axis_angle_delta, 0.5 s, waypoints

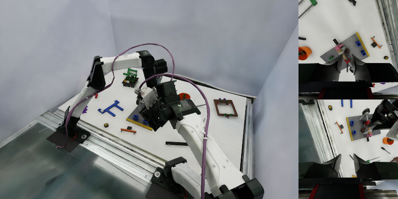R 124 -137 195, 32 67 -67, 95 -25 20, 43. L 301 -48 135, -26 -41 -87, -85 53 0, 32. Camera -290 -340 692, 68 37 -63, 47 -88 -1

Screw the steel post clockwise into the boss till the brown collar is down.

right position: 1.7 0.0 1.1; rotation: -0.77 -0.11 0.62 22.2; gripper: 4.4
left position: 2.8 3.3 7.7; rotation: -0.31 -0.23 0.92 21.2; gripper: 3.3
